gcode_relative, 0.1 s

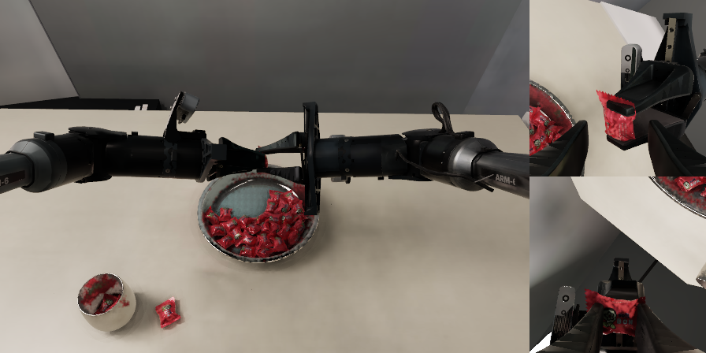R 376 -8 193, 19 94 -28, -80 -2 -60, 23. L 372 16 194, 22 -93 -30, -55 -37 75, 44. Camera 2 -6 581, 66 0 -75, 1 -100 1

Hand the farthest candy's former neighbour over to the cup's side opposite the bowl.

T1 G91 G1 X0.0 Y0.0 Z0.0 A0.0 B0.0 C0.0 S0.0
T2 G91 G1 X0.6 Y-2.1 Z-0.3 A0.0 B0.0 C0.0 S44.0
